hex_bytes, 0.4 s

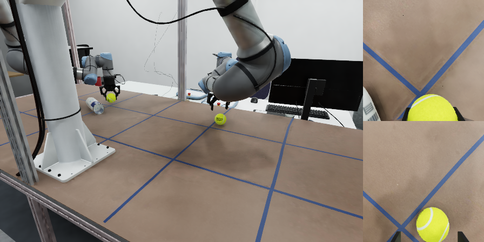R 223 427 1218, 0 100 2, 98 0 22, 87. L -511 467 1552, 0 100 0, 98 0 22, 68. Camera 520, 0 38 93, 100 -1 0

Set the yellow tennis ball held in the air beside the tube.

80C7F87F580280B806000800800800800800800AE8
